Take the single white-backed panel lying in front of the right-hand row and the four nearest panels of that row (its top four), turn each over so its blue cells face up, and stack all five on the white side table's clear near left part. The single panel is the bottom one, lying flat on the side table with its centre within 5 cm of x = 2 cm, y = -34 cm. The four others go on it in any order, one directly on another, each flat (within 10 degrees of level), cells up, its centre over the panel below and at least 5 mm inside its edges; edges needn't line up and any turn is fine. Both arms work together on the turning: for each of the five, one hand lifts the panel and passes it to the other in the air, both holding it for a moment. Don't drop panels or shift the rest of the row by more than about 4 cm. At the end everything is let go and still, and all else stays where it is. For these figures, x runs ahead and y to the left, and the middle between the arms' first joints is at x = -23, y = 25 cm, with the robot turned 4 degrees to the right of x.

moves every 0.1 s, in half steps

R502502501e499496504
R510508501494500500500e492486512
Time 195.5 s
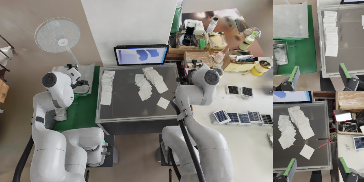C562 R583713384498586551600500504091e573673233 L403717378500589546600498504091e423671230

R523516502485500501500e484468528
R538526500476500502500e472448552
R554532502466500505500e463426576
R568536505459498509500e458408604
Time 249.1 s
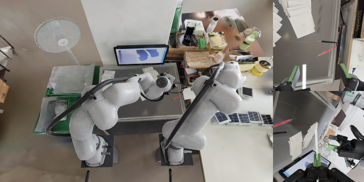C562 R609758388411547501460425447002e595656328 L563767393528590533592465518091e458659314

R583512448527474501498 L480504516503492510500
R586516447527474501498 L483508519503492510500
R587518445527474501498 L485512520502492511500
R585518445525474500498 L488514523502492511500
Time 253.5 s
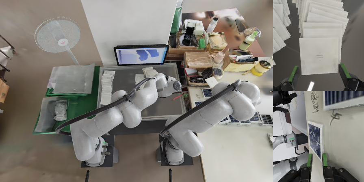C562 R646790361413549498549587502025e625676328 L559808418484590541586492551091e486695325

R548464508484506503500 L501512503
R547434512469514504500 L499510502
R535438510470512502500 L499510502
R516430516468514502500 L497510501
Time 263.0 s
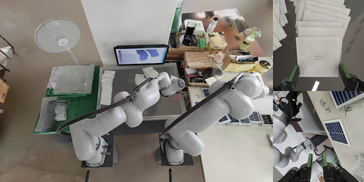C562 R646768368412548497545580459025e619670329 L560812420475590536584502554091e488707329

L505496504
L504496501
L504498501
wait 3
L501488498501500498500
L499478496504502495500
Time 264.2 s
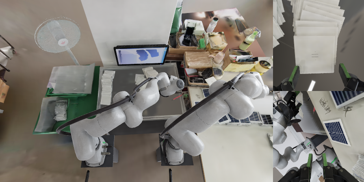C562 R646768368412548497545580459025e619670329 L562809419481590538585495553090e488702327

L477502480504502495500
L480500485
L481498489
L484494492
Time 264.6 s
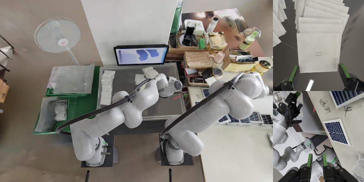C562 R646768368412548497545580459025e619670329 L561810418484591539585493553090e487699326

L487492495
L489492496
L491492497
L492494497
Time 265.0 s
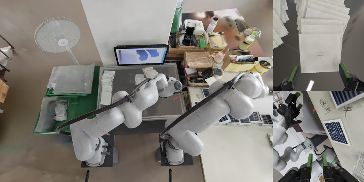C562 R646768368412548497545580459025e619670329 L560810417483590540585493552090e487698325

L495496496
hold
hold
hold
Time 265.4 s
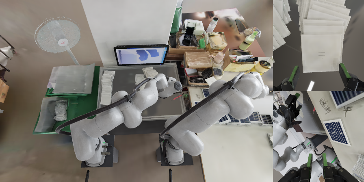C562 R646768368412548497545580459025e619670329 L559809417483590540585493552090e487697325

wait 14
L501504504
L499510508
L499516510
L498520512
L500522513502502501500
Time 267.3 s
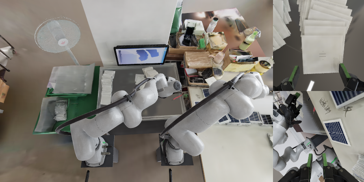C562 R646768368412548497545580459025e619670329 L559810417483590540585493553090e487697325

L502524511
L503520510
L505516510
L510512508
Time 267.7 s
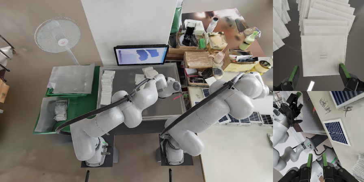C562 R646768368412548497545580459025e619670329 L558812418483590540585493552090e487698326

L515510505
L517510506
L516512508
L514512509
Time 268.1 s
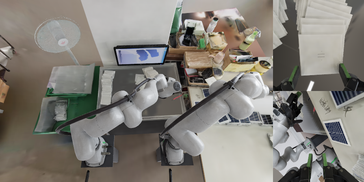C562 R646768368412548497545580459025e619670329 L560812418484590540585492552090e487699326

L513514511
L511514510
L511516510501498504500
L509518510497498508500
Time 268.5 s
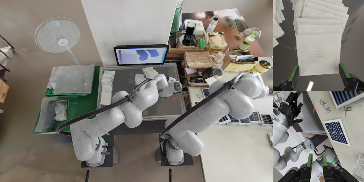C562 R646768368412548497545580459025e619670329 L561812419484590541585492552090e488700326

L509520510497496509500
L509522510494496511500
L510522508494498511500
L511522506492498510500
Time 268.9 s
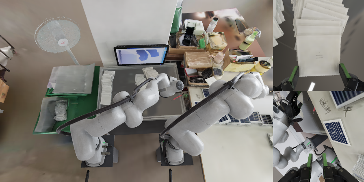C562 R646768368412548497545580459025e619670329 L562812420479589540584496554090e488704328

L511522504492500510500
L510522501493500508500
L510522501492502506500
L507522498492502504500
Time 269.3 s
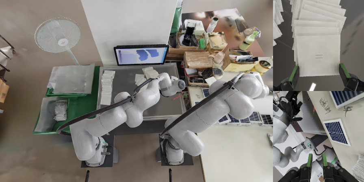C562 R646768368412548497545580459025e619670329 L563812421477589539584498555090e489708329

L505522498492502504500
L506522496492502504491
L504522495492502504491
L504522495492504504492
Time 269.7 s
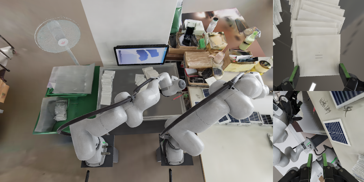C562 R646768368412548497545580459025e619670329 L563812421477589538583498555089e489709329

L502522494492504504490
L502524494495504502490
L501522492495502502490
L501522492495502502490
